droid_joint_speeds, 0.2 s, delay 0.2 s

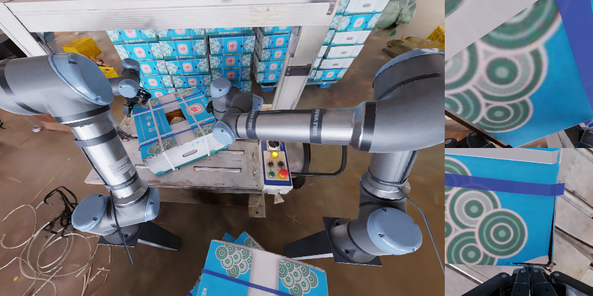R joints -25 -116 -88 -64 83 30, 430 49 135, 13 -2 -99, 56 -83 9, 0. L joints -74 -113 -97 -56 116 108, 599 632 134, -7 43 -90, -100 0 8, 88. Camera -115 3 757, 59 7 -80, 7 -100 -4

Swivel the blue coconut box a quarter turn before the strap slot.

[-0.01, 0.01, -0.01, 0.02, 0.00, -0.04, 1.00, 0.02, 0.02, 0.01, -0.08, -0.02, -0.03, 0.00]
